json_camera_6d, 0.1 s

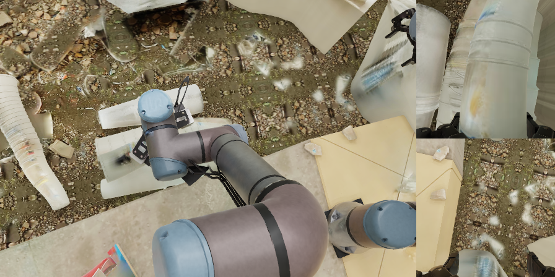R 536 -250 1087, -26 30 92, -40 -90 18, 87. L -135 20 1116, -7 30 95, 39 89 -25, 79. Camera 1251, 16 -26 -95
{"right": {"position": [0.536, -0.250, 1.087], "rotation": [-0.877, 0.320, -0.359, -0.402, -0.898, 0.181], "gripper": 0.087}, "left": {"position": [-0.135, 0.020, 1.116], "rotation": [0.917, -0.354, 0.183, 0.392, 0.885, -0.250], "gripper": 0.079}}

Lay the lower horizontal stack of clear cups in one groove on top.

{"right": {"position": [0.536, -0.250, 1.087], "rotation": [-0.876, 0.320, -0.360, -0.402, -0.897, 0.181], "gripper": 0.088}, "left": {"position": [-0.135, 0.025, 1.130], "rotation": [0.918, -0.353, 0.183, 0.390, 0.886, -0.252], "gripper": 0.039}}
